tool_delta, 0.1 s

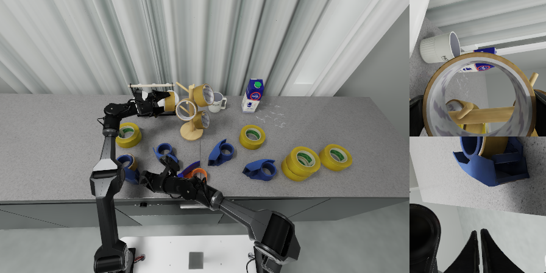R -200 645 239, -83 50 25, 48 86 -16, 0. L -158 578 598, 83 16 54, 23 -97 -7, 90. Camera 783, 4 82 58, 100 -4 0

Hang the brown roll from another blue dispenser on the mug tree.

R499501500499500500500 L499500501500500500489
